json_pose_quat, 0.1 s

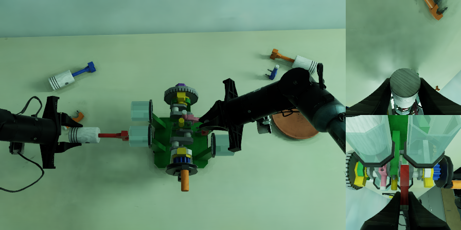R 323 -62 187, 2 73 -69, -100 2 0, 11. L 326 255 126, 23 -52 -82, 96 -2 28, 40. Camera 18 12 855, 44 0 -90, -2 -100 -1
{"right": {"position": [0.323, -0.062, 0.187], "rotation": [0.284, -0.643, 0.655, 0.277], "gripper": 0.011}, "left": {"position": [0.326, 0.255, 0.126], "rotation": [0.285, 0.707, 0.640, -0.093], "gripper": 0.040}}

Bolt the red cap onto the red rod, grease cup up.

{"right": {"gripper": 0.000}, "left": {"position": [0.324, 0.246, 0.126], "rotation": [0.281, 0.707, 0.642, -0.091], "gripper": 0.000}}
